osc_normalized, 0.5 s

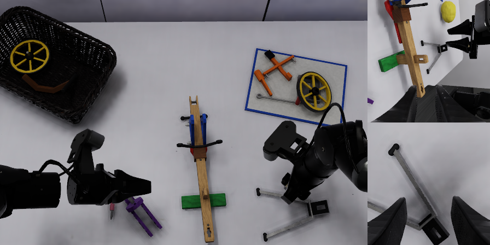R 282 -207 72, 2 8 -100, 76 -65 -4, 42. L 244 92 156, 14 -85 -51, -15 -52 84, 18. Camera 28 14 931, 40 0 -92, 1 -100 0

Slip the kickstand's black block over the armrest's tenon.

[-0.116, -0.133, -0.032, -0.205, 0.023, 0.520, 0.15, 0.000, 0.000, 0.000, 0.000, -0.001, -0.003, 0.65]
